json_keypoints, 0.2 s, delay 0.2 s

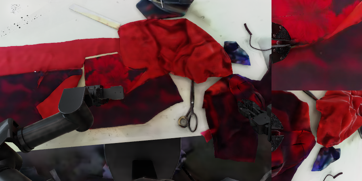R 282 -406 88, 57 24 -79, 40 -92 1, 13. L 313 194 17, 1 -17 -99, -100 -8 0, 9. Camera 261 57 1010, 8 0 -100, 0 -100 0
{"right": {"points": [214.4, -434.4, 182.6, 275.9, -390.3, 88.0, 289.1, -421.0, 88.2]}, "left": {"points": [311.4, 214.7, 135.2, 298.5, 193.3, 17.0, 327.3, 195.5, 17.0]}}

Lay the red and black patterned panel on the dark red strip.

{"right": {"points": [214.5, -443.9, 206.4, 283.8, -401.3, 117.6, 292.1, -419.4, 117.6]}, "left": {"points": [290.9, 217.5, 175.6, 282.1, 196.6, 57.3, 302.0, 198.1, 57.3]}}
